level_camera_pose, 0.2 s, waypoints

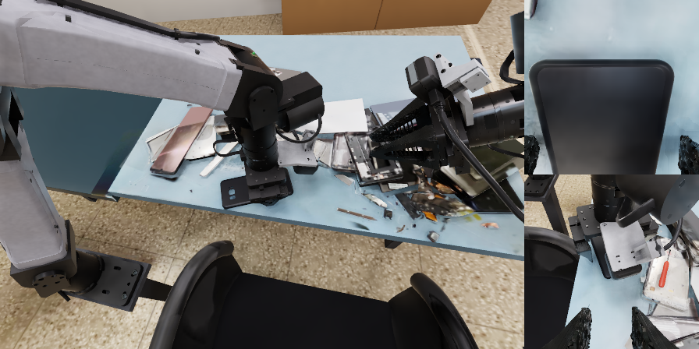R 134 292 217, -87 48 14, 17 1 99, 28. L -43 438 246, -2 100 -1, 16 -1 -99, 86. Camera 452, -10 85 52, 99 12 0
R533573304413548514517501599028 L489610312498600499516499401086

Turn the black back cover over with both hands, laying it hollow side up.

R533573304413548514517500599069 L489610312498600499518500402060
